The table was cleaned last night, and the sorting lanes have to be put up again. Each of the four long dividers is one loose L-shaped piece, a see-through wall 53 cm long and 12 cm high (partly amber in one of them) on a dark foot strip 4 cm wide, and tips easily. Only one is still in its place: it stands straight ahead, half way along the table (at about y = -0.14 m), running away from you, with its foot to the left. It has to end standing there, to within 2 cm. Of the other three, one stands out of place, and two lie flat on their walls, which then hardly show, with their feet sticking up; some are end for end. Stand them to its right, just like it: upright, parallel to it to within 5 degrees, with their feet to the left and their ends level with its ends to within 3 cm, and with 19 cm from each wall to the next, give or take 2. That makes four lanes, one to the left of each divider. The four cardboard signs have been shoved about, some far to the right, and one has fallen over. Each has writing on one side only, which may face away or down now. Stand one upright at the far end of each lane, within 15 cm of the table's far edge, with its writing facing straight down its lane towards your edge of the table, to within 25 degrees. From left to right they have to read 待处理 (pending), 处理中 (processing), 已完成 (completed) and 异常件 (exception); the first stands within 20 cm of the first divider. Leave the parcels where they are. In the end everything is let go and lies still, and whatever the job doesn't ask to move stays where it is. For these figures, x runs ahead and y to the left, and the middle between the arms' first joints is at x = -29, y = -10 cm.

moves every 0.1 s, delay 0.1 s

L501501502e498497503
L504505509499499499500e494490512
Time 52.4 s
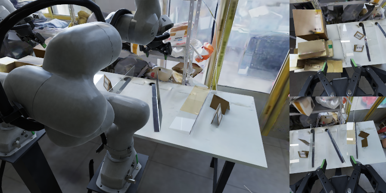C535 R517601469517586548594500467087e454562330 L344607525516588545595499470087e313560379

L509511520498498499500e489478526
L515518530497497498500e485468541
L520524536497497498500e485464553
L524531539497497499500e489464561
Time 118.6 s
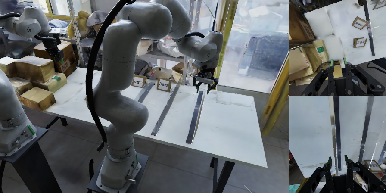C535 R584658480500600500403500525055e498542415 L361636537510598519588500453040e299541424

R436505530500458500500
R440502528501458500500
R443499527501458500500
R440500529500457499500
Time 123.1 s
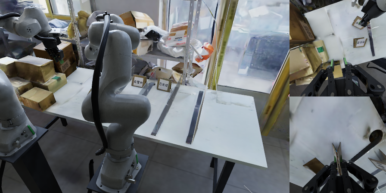C535 R431684557500600500586500551013e469568455 L361636537510598519588500453040e299541424

R499441498
R500438499
R500439499
R499454499
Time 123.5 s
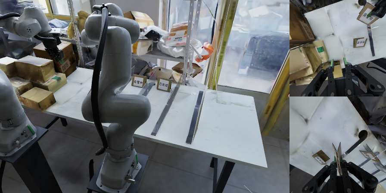C535 R431659557501600500586499551013e469559448 L361636537510598519588500453040e299541424

R499467499
R500489500
R500497501
hold
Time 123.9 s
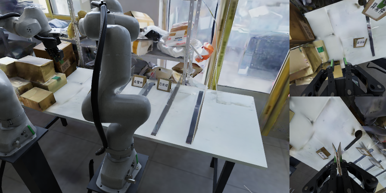C535 R431647557501600500586500551013e469556445 L361636537510598519588500453040e299541424

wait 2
R515501498500497501490
R530501496500496501490
R551501492500495500490
R558500489500493500490
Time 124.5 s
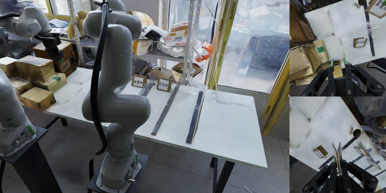C535 R440648556500600499584500555013e472555443 L361636537510598519588500453040e299541424

R561500488500492500490
R562500489501493501490
R560500489501493501490
R559501489500492500490
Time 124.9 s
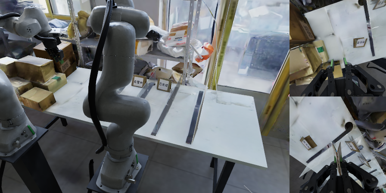C535 R465648552500600500577500563013e479550437 L361636537510598519588500453040e299541424

R560501490500492500490
R560501491500493500490
R561500490500493501490
R560500489500493500490
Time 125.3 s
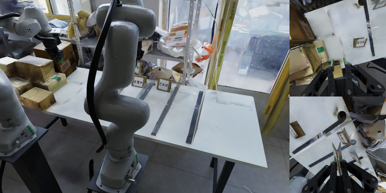C535 R491648548500600499570500572013e485548433 L361636537510598519588500453040e300540424

R559500490500492500490 L513505498498500500500
R559500490500492500490 L526511497497501501500
R561500491501493501490 L547519495496502503500
R561500491500493501490 L557522496495501503500
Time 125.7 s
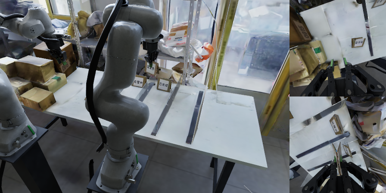C535 R517648544500600500562500579013e491548431 L368639535509598516588500452040e303539428

R561501491500492500490 L562524494494501503500
R559500492500492500490 L560523495494502503500
R561501492500493500490 L559523494495502503500
R561501491500493500490 L560523494495501503500
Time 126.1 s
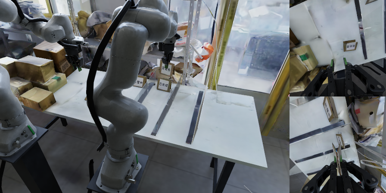C535 R542648539500600500552500585013e499550431 L392649532504600508586500449040e322535443

R561500492500493500490 L555528495495501502500
R561500492499492500490 L551532496495501502500
R559499492499492500490 L532539498497501501500
R557501493500493500490 L517543500
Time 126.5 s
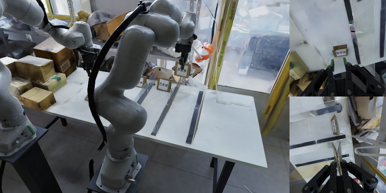C535 R568649535500600500543500590013e508556434 L414662529500600501585501448040e343537452

R542500495500495500490 L504538501
R530499497499497501490 L501530500
R511499501 L502514500
R504499501 L501504500
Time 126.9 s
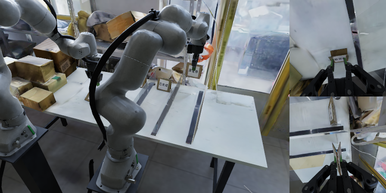C535 R584649533500600500537500593013e515563436 L416676529500600501585501448040e354540456

hold
hold
hold
hold
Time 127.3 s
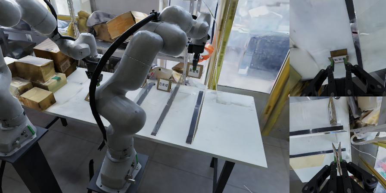C535 R584649534499600500537501593013e516564437 L416676529500600501585500448040e355541456

R500512499
R500525499
R500540500
R500545502
R498545502 L500507499499499500500
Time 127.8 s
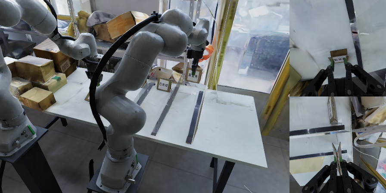C535 R584660533499600499537501593013e517566438 L416676529500600501585500448040e355541456

R497544503 L500514498499498500500
R496537503 L500516499
R497532503 L501513500501498500500
R497524502 L500508500
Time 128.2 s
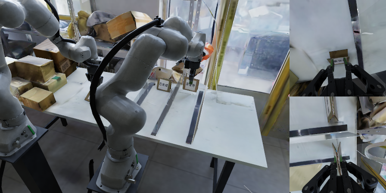C535 R582677534499600499537501593013e519570441 L416681529500600499586500449040e358542458

R497521502 L500508500
R499515502 L501507501
R500510501 L501507501
R501506501 L501506501
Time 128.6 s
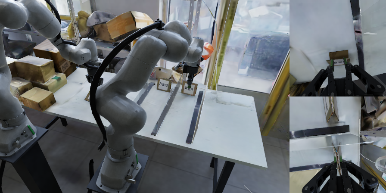C535 R581685534499600499537501593013e519573442 L416684528500600500587500450040e360543458

R501505501 L501506501
R501504501501500499536 L501504501
R501503501501500499536 L500503501
R501502500500500500535 L500502501
